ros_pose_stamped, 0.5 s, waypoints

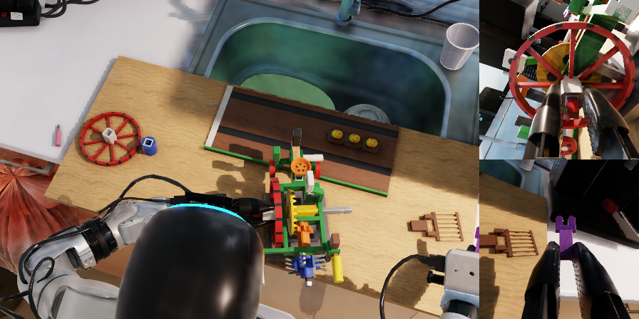R 213 -363 100, 91 -33 -25, -20 -88 44, 12. L 233 -41 88, 22 -98 0, -39 -9 -92, 18. Camera -90 -50 860, 47 8 -88, 16 -99 0
right_pose: {position: {x: 0.2129, y: -0.3626, z: 0.1001}, orientation: {x: 0.788, y: 0.047, z: 0.563, w: 0.243}}
right_gripper: {position: 0.0116}
left_pose: {position: {x: 0.2327, y: -0.0413, z: 0.0883}, orientation: {x: 0.220, y: -0.672, z: 0.703, w: 0.070}}
left_gripper: {position: 0.0179}

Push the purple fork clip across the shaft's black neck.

right_pose: {position: {x: 0.2070, y: -0.3861, z: 0.1334}, orientation: {x: 0.633, y: 0.375, z: 0.605, w: 0.304}}
right_gripper: {position: 0.0000}
left_pose: {position: {x: 0.2325, y: -0.0421, z: 0.0883}, orientation: {x: 0.218, y: -0.673, z: 0.703, w: 0.068}}
left_gripper: {position: 0.0000}
